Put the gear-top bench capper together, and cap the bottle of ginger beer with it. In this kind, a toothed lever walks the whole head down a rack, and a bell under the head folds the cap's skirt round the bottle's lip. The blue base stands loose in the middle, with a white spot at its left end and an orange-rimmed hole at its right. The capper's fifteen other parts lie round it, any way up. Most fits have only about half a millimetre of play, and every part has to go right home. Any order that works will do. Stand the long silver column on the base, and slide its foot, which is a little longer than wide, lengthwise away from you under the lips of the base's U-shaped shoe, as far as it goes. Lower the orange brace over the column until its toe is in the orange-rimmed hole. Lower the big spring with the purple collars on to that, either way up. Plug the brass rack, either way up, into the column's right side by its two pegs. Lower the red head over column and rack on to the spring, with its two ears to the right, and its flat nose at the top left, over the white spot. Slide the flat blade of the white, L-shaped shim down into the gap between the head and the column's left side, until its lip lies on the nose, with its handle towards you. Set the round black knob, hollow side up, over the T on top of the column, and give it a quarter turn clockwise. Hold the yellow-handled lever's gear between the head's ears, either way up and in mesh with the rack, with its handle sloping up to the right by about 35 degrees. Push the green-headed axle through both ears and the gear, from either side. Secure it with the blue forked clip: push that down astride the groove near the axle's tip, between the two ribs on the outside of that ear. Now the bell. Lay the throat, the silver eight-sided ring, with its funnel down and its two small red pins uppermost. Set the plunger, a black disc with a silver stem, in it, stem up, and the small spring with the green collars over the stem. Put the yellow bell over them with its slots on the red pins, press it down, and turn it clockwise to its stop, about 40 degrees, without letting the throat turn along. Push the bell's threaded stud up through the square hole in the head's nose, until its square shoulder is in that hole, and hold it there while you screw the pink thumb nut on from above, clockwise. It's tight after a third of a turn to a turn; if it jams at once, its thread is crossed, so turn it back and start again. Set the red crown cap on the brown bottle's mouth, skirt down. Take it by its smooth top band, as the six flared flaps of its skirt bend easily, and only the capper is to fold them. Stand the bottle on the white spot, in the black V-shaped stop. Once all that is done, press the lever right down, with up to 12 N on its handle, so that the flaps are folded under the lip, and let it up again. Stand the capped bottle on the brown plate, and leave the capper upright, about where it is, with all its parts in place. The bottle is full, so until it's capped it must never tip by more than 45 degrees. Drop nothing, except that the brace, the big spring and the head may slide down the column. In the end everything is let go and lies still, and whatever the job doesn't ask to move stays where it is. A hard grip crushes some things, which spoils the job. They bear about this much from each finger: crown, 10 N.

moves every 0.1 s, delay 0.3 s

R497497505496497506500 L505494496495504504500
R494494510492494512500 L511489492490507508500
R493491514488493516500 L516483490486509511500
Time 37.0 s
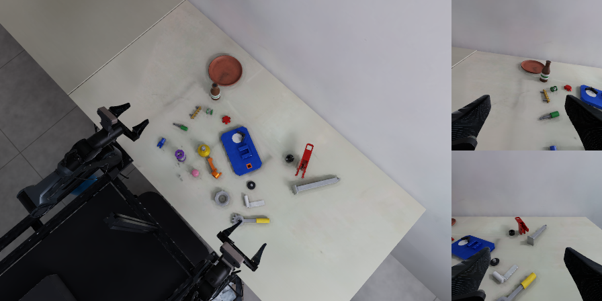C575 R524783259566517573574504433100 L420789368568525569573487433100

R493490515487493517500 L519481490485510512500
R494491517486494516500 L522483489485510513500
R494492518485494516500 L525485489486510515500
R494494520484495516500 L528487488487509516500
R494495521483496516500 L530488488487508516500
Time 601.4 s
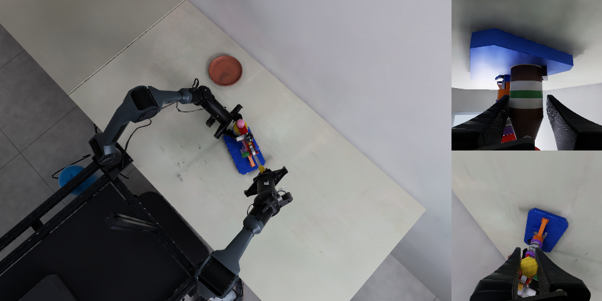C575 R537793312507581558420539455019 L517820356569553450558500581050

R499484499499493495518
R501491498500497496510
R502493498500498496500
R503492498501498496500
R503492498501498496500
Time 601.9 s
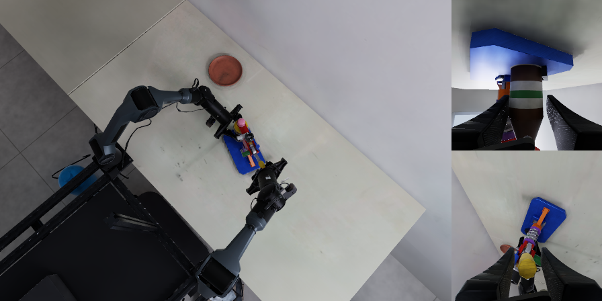C575 R535785314501582557428540444036 L517820356569553450558500581050

R503484492501499497500
R501475485
R500470480
R501469478
R501479485
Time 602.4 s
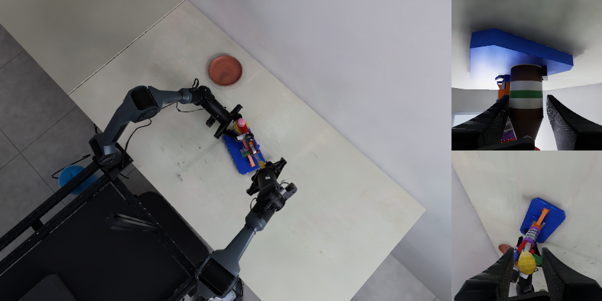C575 R535783313501582557430542442036 L517820356569553450558500581050

R501488492
R501495496
R502497497
R502496498
R502496498
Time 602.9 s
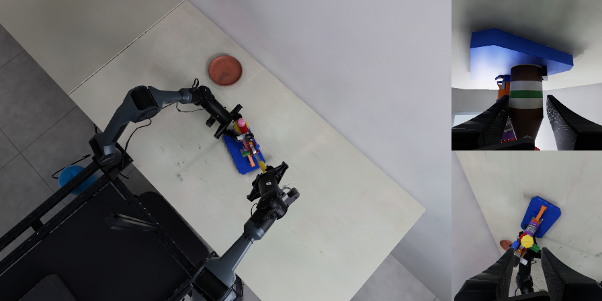C575 R534775308501582557431542441036 L517820356569553450558500581050

R502497498
R501498499
hold
hold
hold
hold
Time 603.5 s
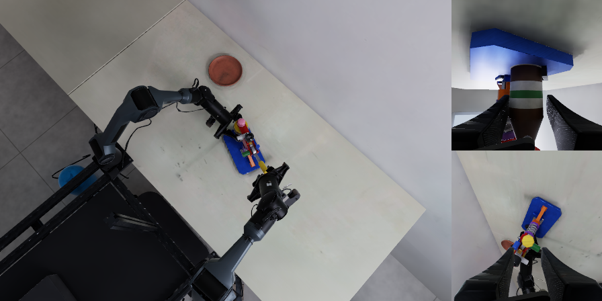C575 R535774307502582558430543442036 L517820356569553450558500581050

L499500499
L498499498
L499499498500500500460
L500498499500500499460
L501497499500500499461
L501497499500500499461
L501497499500500499461
L499496500
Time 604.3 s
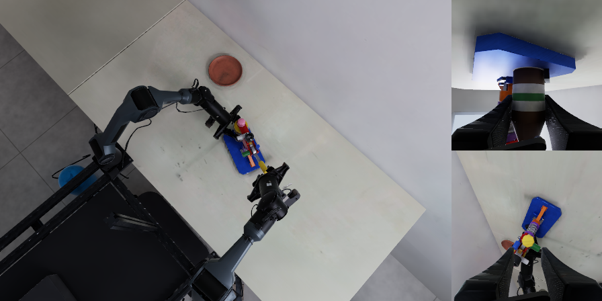C575 R535774307502581558430543443036 L516820356569553450558501581040

L497495500
L488496496
L479497492
L474497489
L472497489
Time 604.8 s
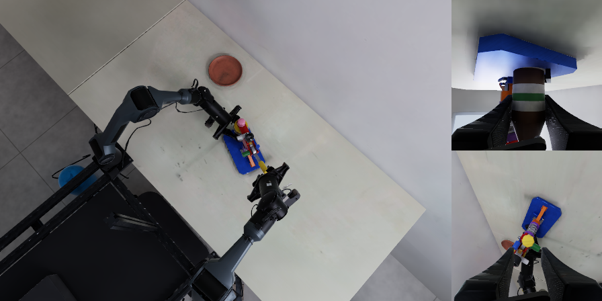C575 R535774307502581558430543443036 L515820355568553450558501581040

L476493492
L479490494
L481486495
L482484495
L485485512500496498490
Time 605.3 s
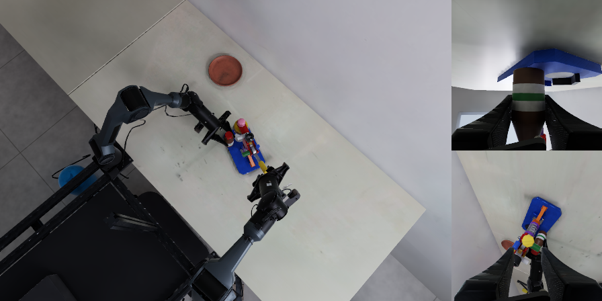C575 R535774307502581558430543443036 L504820349567553449560502580040

L487487529500492498490
L487489541500490498490
L488490544500490498490
L490490544500491498490
L490490543500492498490
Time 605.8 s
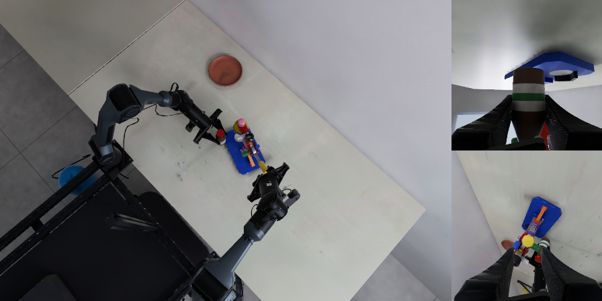C575 R535774307502581558430543443036 L496817353570554453555502584040

L494489543500492498490
L497487544500492498490
L499488544499492498490
L501490545499492498490
L502492545499492498490
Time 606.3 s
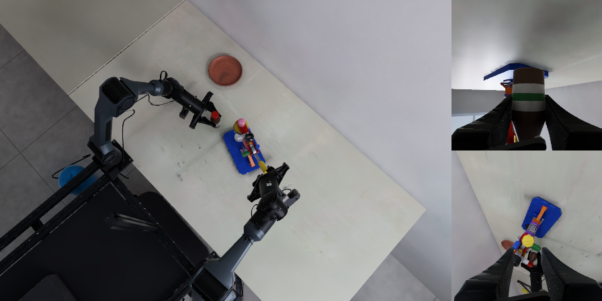C575 R535774307502581558430543443036 L492816371576554465542500591040

L503492545499492499490
L505492545499493499490
L506492545499493499490
L506492546499493499490
L507492545499493499490
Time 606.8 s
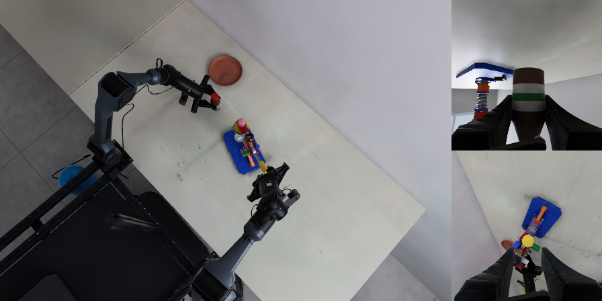C575 R535774307502581558430543443036 L492814389581554475530499595040

L509492545499492499490
L510492544499493499490
L511492545499493499490
L511492546499492499490
L511492545499492499490
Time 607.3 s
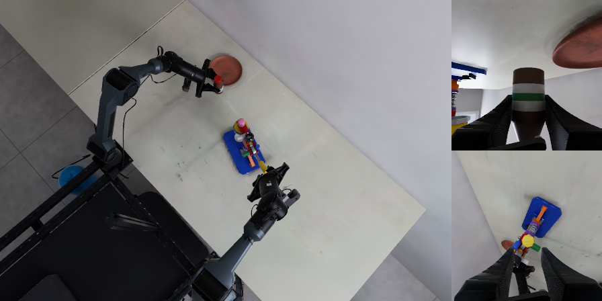C575 R535774307502581558430543443036 L495813407583553483520500598040

L511492543500493499490
L511492538500494499490
L509493533500495499490
L507493526500496499490
L504493518
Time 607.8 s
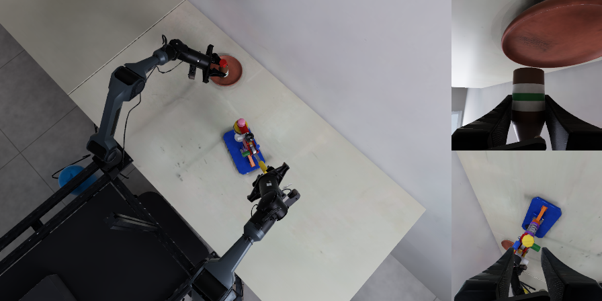C575 R535774307502581558430543443036 L500813425584553492510500599040

L502497511
L500501507
L500503505
L500500505
L500498505
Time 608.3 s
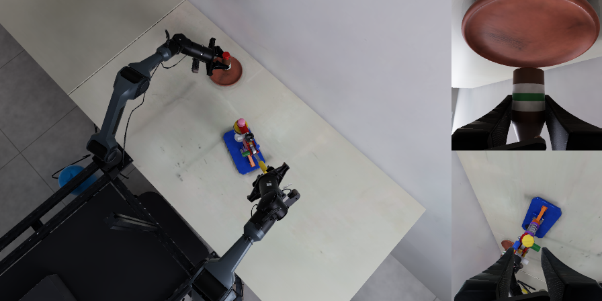C575 R535774307502581558430543443036 L503814432585553495506500600040

L500497506
L501498506
L501500506
L501498506
L501495506
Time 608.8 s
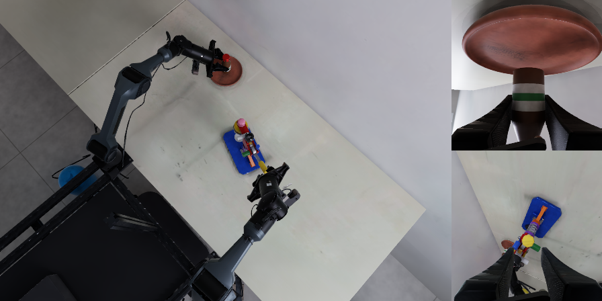C575 R535774307502581558430543443036 L503818432584554494507501600040

L500492507
L500492507
L500492507
L500493506
L501493505
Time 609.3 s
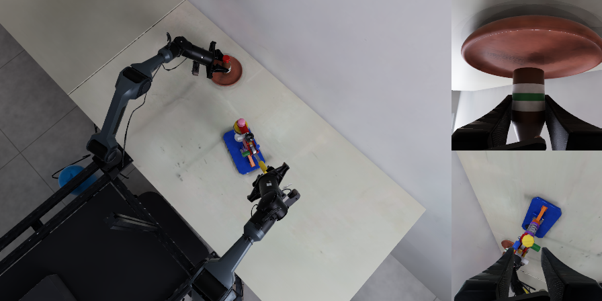C575 R535774307502581558430543443036 L503819432584554493507501600040

L501495503
L501497502
hold
hold
hold
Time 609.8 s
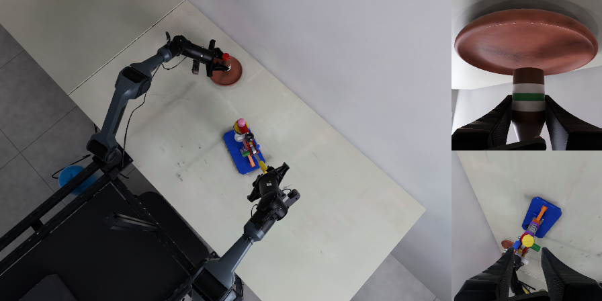C575 R535774307502581558430543443036 L503818434585553495506500600040

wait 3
L501504498
L502508497
L502511497
L501515497500501501490
L500517497
L499516498
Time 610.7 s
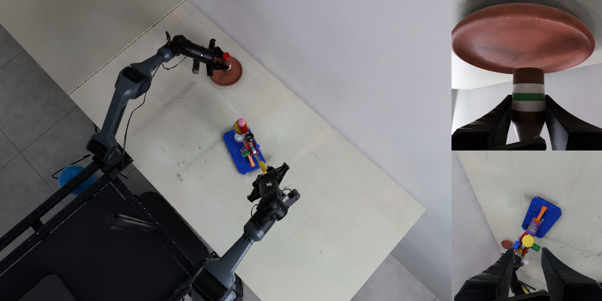C575 R535774307502581558430543443036 L503817434585552496505499600040

L499511498
L500506498
L500503498500500500517
L500503498500500500517
L500503498499500501514
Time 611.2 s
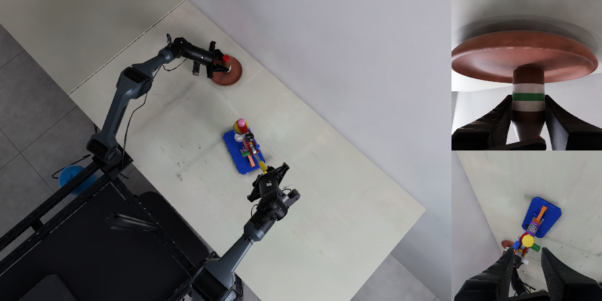C575 R535774307502581558430543443036 L503822434585553495506499600040

L499504498
L499504498
L499504498
L499504498
L489497499
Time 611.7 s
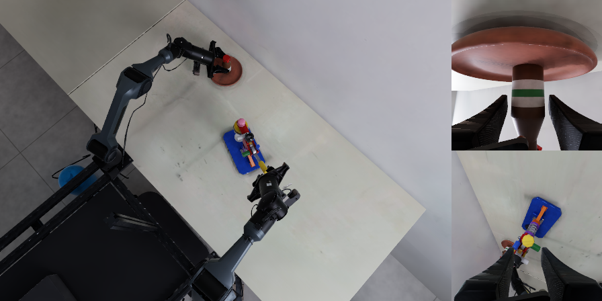C575 R535774307502581558430543443036 L503821434585552496505499600055

L479491500
L473485500
L469481502
L469480501
L470481498
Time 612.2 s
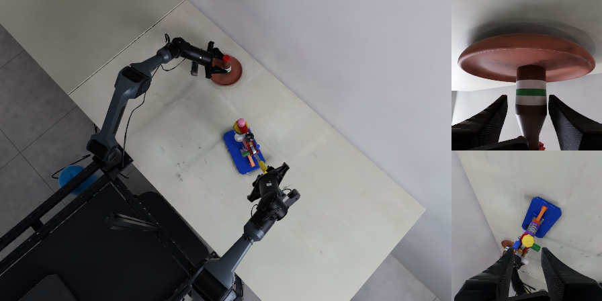C575 R535774307502581558430543443036 L500820434585553496505500600055

L480488497
L490494496
L497498496
L500500494
L500500495
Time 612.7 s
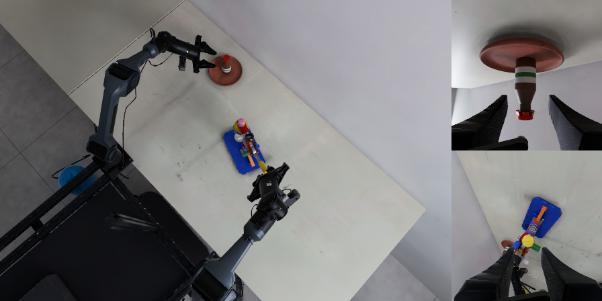C575 R535774307502581558430543443036 L489813436585553498503500600055

L500500495
L501499496
L501499497
hold
hold
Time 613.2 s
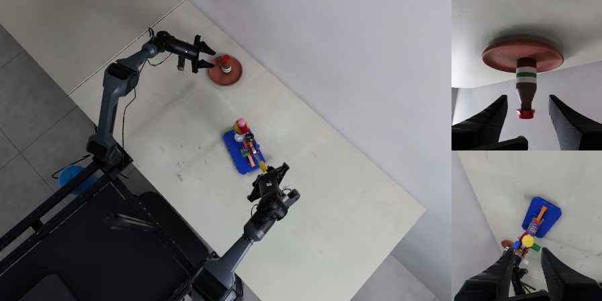C575 R535774307502581558430543443036 L488813436585553496504500600055

hold
hold
hold
hold
hold
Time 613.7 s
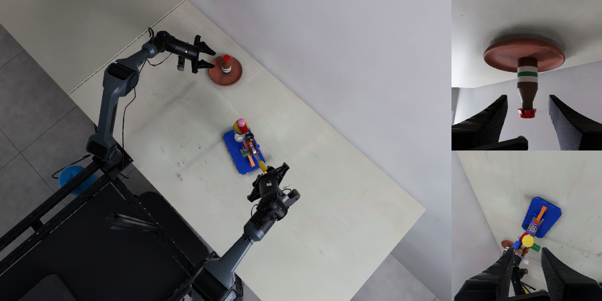C575 R535774307502581558430543443036 L488813435585553496505500600055

hold
hold
hold
hold
hold
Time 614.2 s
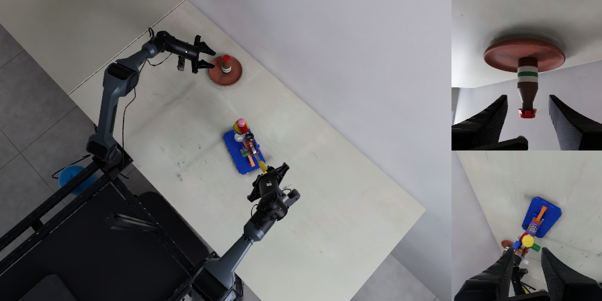C575 R535774307502581558430543443036 L488813435585553496505500600055

hold
hold
hold
hold
hold
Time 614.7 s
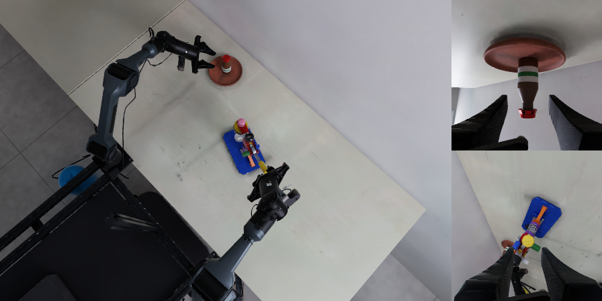C575 R535774307502581558430543443036 L488813435585553496505500600055

done
